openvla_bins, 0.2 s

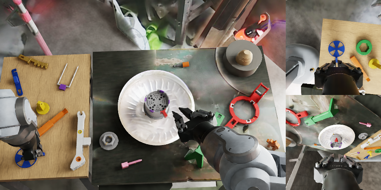R 86 42 852, -33 -29 90, -88 44 -18, 17. L -287 165 970, 0 43 90, -16 -89 42, 7. Camera 959, 0 -44 -90

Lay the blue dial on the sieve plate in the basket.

128 128 128 128 128 128 44 129 120 113 128 128 127 0
